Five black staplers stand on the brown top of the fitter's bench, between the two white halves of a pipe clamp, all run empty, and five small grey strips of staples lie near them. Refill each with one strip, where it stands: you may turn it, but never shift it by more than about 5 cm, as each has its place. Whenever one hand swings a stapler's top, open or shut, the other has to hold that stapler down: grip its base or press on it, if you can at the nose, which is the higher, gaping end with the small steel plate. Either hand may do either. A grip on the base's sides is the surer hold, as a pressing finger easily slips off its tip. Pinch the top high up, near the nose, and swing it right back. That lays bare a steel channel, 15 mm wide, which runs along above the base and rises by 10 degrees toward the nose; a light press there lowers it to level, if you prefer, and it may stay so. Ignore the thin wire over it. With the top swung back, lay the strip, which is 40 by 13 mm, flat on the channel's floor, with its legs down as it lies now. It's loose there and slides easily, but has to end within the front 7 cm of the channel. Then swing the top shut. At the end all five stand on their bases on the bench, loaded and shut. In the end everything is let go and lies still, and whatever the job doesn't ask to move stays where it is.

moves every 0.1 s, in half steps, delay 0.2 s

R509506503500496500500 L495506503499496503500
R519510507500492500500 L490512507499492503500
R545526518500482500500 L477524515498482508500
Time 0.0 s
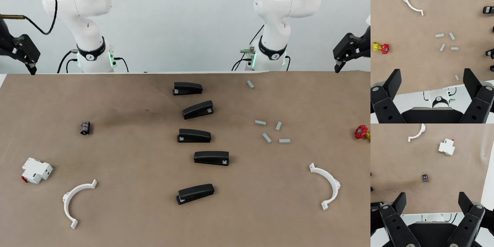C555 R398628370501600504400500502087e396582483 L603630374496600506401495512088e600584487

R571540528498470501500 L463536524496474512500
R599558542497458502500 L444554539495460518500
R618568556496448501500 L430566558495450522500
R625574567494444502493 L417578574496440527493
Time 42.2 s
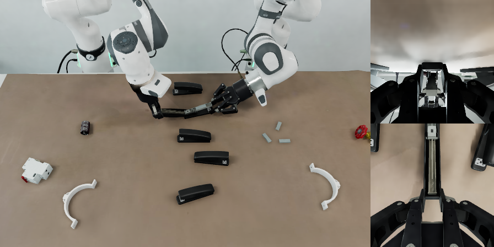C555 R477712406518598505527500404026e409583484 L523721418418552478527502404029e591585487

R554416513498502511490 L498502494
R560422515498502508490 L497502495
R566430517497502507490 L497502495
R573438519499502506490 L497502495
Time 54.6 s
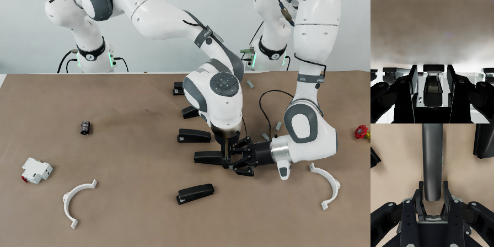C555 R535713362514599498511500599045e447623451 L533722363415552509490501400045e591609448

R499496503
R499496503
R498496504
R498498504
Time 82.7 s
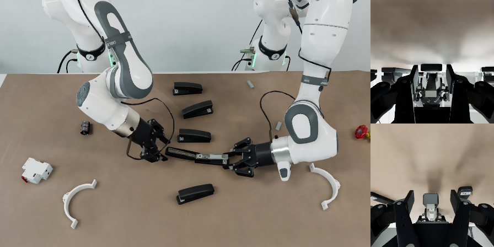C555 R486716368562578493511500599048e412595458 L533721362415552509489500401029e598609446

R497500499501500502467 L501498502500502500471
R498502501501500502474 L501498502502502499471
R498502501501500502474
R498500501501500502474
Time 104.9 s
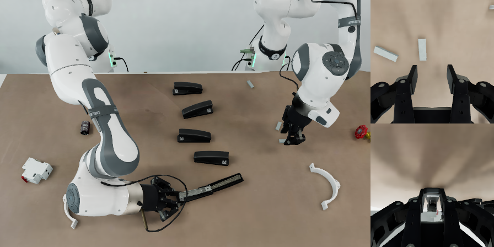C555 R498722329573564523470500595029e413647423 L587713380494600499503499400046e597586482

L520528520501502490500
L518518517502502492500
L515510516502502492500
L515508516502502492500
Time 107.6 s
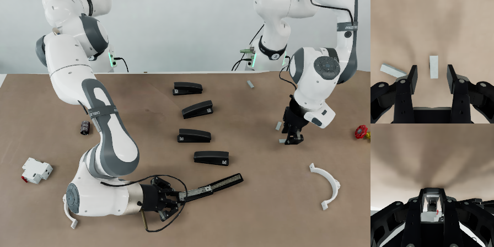C555 R498722329573564523470500595029e413647423 L591719385500600501501501400046e597586481

L498524489
L498526489
L497528488
L497530488
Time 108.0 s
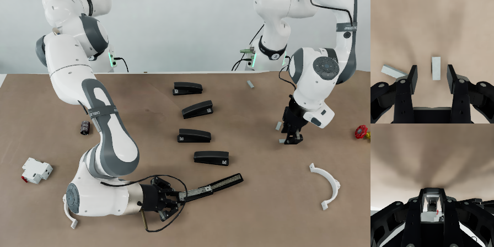C555 R498722329573564523470500595029e413647423 L591720386500600500501500400046e597586481

L497532488
L497532488
L497532488
L497530488
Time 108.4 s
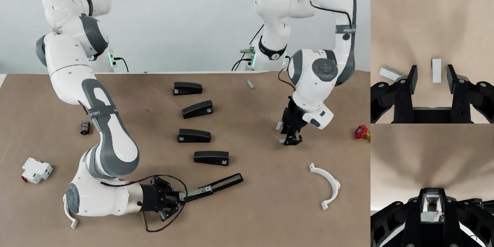C555 R498722329573564523470500595029e413647423 L591722386500600500501500400046e597586480

L497530488
L500500500
hold
hold
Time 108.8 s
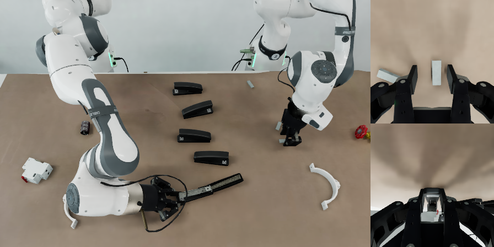C555 R498722329573564523470500595029e413647423 L591723385500600500501500400046e597587479

hold
L500498500
hold
L500498500500500500460
L500498500500500500460
L498498501500500500460
L499500503502500499473
L499502503502500499487
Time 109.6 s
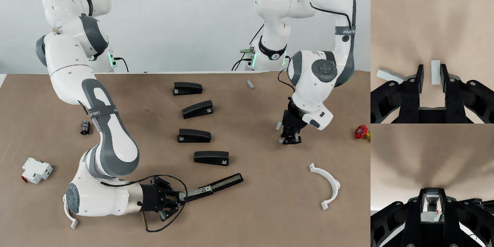C555 R498722329573564523470500595029e413647423 L591723385500600499501499400020e597587479

L499502503502500499489
L499502503502500499489
L499502503502500499489
hold
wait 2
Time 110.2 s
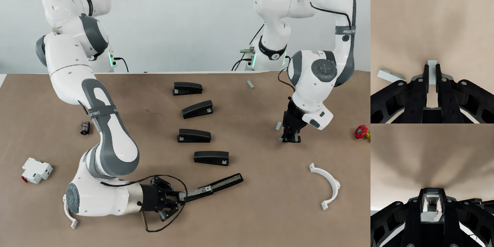C555 R498722329573564523470500595029e413647423 L591723385500600500501500400012e597587479

hold
L493488497
L492476495
L481440486499498503490
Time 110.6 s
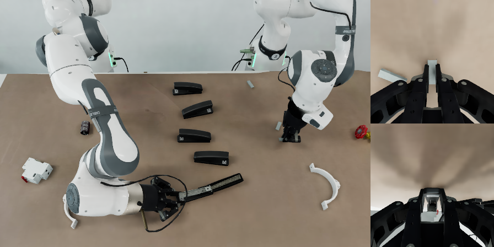C555 R498722329573564523470500595029e413647423 L591723386500600500501500400011e597586480

L472406475
L447384456495496503490
L427376443496494505490
L397404426495492508490
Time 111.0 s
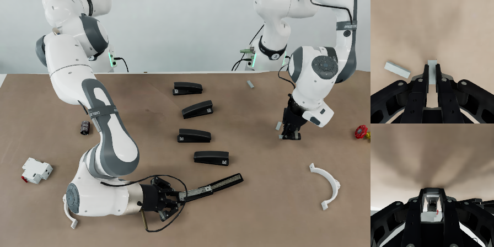C555 R498722329573564523470500595029e413647423 L589715385500600501502501400011e597585483

L375436415497490509490
L357470402498488511490
L346494393499486513490
L341510384500484514490
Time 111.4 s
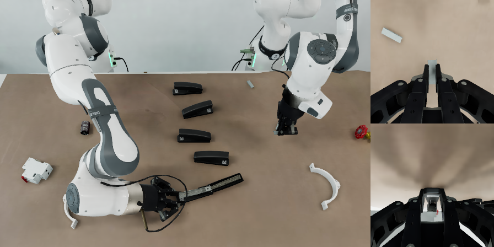C555 R498722329573564523470500595029e413647423 L578701378500600499506499400011e595585485

L337516379501484516490
L337516379503484515490
L337512379503484515490
L337508379501484516490
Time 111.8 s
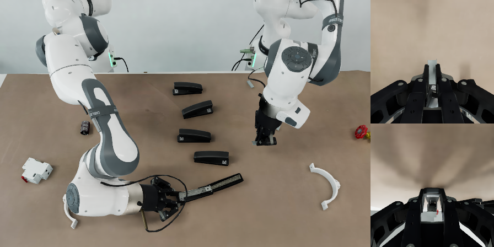C555 R498722329573564523470500595029e413647423 L555700364497600497514497401011e590590473

L336506378501484516490
L336506380501484516490
L337508382503484515490
L346510388503486515490
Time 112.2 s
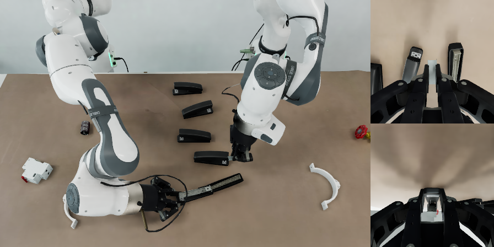C555 R498722329573564523470500595029e413647423 L536700352493600496521497402011e584598461

L354512394503488515490
L377522406502490513490
L391530418500492512490
L421546437499494510490
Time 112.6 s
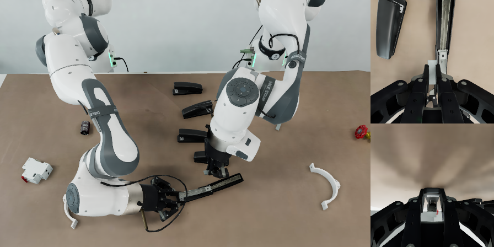C555 R498722329573564523470500595029e413647423 L515700339489599496529499404011e576613448

L443556453498496508490
L463556469500498507490
L473550477499500506490
L475536480497500507490
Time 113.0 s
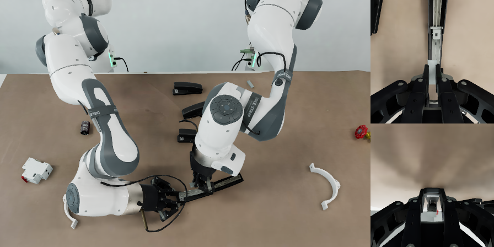C555 R498722329573564523470500595029e413647423 L508706334488599496532500405011e571623442

L475528480495500508490
L474524481495500508490
L475524483495500508490
L475520483495500508490
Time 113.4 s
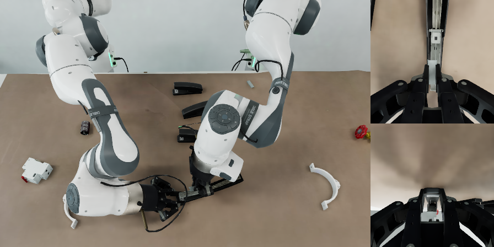C555 R498722329573564523470500595029e413647423 L508710333488599497532501405012e571626441

L476518485495500508490
L476514485495502508490
L476512485497502507490
L477512486497502507490
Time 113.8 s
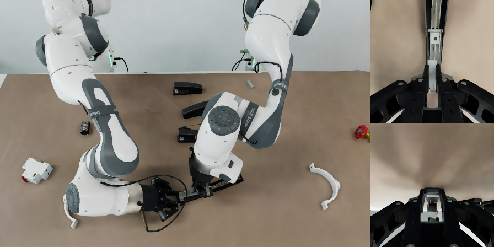C555 R498722329573564523470500595029e413647423 L508711333488599497532501405012e570627440

L477512486497502507490
L477512486497502507490
L482508488496502505490
L489504490
L497500495
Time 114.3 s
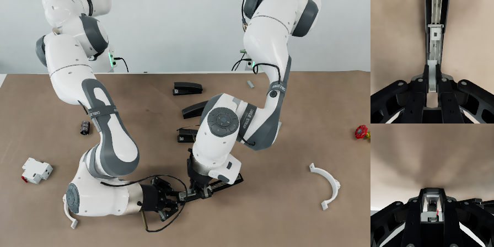C555 R498722329573564523470500595029e413647423 L506713332486599496533501406012e570628440

L502496499
L503496501
L504498502
L502498503
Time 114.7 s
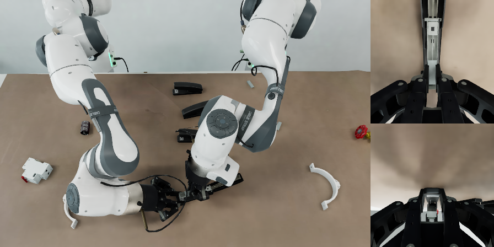C555 R498722329573564523470500595029e413647423 L505713331485599495532500405012e569629440

L502500503
L502500503
L502500503
L502500503
L502500503
L502500503
L502500503
L502500503
L502500503
L502500503
L502500503
L502500503
L502500506
L502500506
L501498504
L502496503
L501496502
L501496502
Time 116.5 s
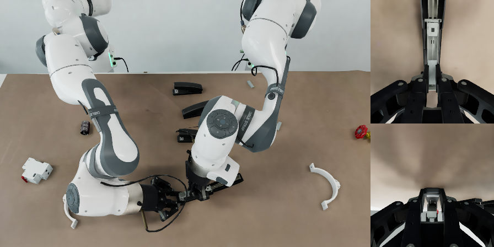C555 R498722329573564523470500595029e413647423 L505714331485599495532500405012e569629440

hold
hold
hold
hold
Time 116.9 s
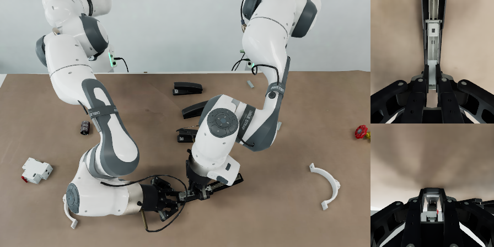C555 R498722329573564523470500595029e413647423 L505713331485599495532500405012e569629440

hold
L497502499500500500520
L497500499500500500520
L497500499500500500520
